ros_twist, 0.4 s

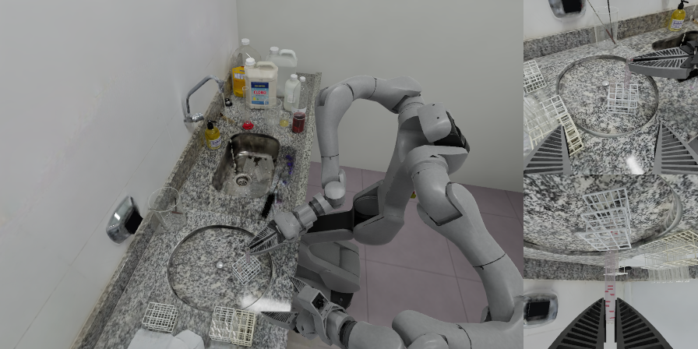R 473 337 312, 74 61 -28, -64 77 1, 12. L 360 467 319, 67 -38 -64, -50 -87 0, 118. Camera 360 724 1153, 13 -64 -75, -98 -20 0

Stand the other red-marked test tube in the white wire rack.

right_twist: {linear: {x: 0.000, y: -0.004, z: -0.029}, angular: {x: 0.00, y: 0.00, z: -0.01}}
right_gripper: {position: 0.007}
left_twist: {linear: {x: 0.000, y: 0.000, z: 0.000}, angular: {x: 0.00, y: 0.00, z: 0.00}}
left_gripper: {position: 0.120}
